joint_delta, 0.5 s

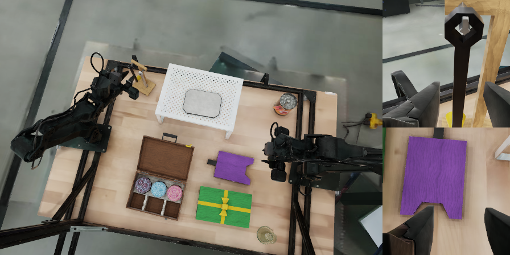R joints 2 54 59 -66 1 1, -1 -244 218, 0 46 -89, 100 0 0, 34. L joints 63 52 7 24 -5 -1, 271 338 134, 87 -35 -35, -38 -93 0, 29. Camera -198 -5 1147, 27 4 -96, 16 -99 0

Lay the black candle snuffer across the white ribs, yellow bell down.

L517573504573524511499
